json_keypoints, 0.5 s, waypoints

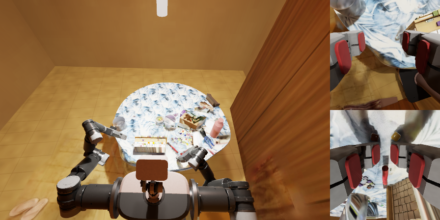R 381 -163 12, 30 25 -92, -63 78 1, 26. L 466 323 186, 35 -12 -93, -35 -94 -1, 79. Camera -126 -46 1246, 63 1 -77, 2 -100 0
{"right": {"points": [345.7, -192.5, 123.1, 395.6, -180.7, 12.2, 366.8, -145.1, 12.5]}, "left": {"points": [424.0, 338.0, 297.4, 448.8, 276.8, 185.6, 483.5, 369.3, 186.4]}}

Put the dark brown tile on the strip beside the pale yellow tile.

{"right": {"points": [344.5, -195.0, 128.6, 393.9, -184.5, 17.4, 365.7, -148.7, 17.6]}, "left": {"points": [424.0, 338.7, 297.2, 448.7, 277.1, 185.8, 483.5, 369.3, 186.1]}}
